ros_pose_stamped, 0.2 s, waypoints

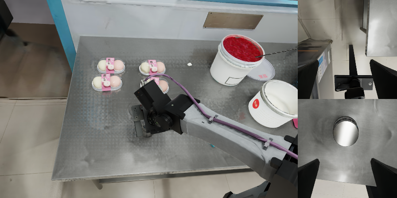R 290 -103 107, 45 8 -89, 18 -98 1, 87. L 276 350 329, 52 2 -86, 0 -100 -2, 87. Camera 15 -6 698, 56 -14 -82, -8 -99 11
right_pose: {position: {x: 0.2905, y: -0.1031, z: 0.1067}, orientation: {x: -0.968, y: -0.086, z: -0.235, w: 0.018}}
right_gripper: {position: 0.0870}
left_pose: {position: {x: 0.2759, y: 0.3498, z: 0.3286}, orientation: {x: -0.963, y: 0.005, z: -0.268, w: 0.011}}
left_gripper: {position: 0.0870}

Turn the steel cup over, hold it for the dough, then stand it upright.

right_pose: {position: {x: 0.2935, y: -0.1025, z: 0.1038}, orientation: {x: -0.968, y: -0.086, z: -0.235, w: 0.020}}
